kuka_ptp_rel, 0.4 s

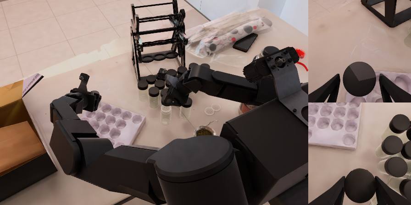R joints -34 20 54 -99 -37 -11 68, 443 -8 148, 41 41 -82, 71 -71 0, 44. L joints 50 -21 -26 27 14 -52 -10, 640 224 93, 56 -60 -57, -73 -68 0, 57. Camera -118 344 897, 58 -30 -76, -47 -88 0

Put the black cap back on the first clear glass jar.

R: PTP_REL {A1 0.62, A2 -0.09, A3 0.34, A4 1.77, A5 0.03, A6 1.10, A7 -2.17}
R: GRIP(36.7)
L: GRIP(57.7)
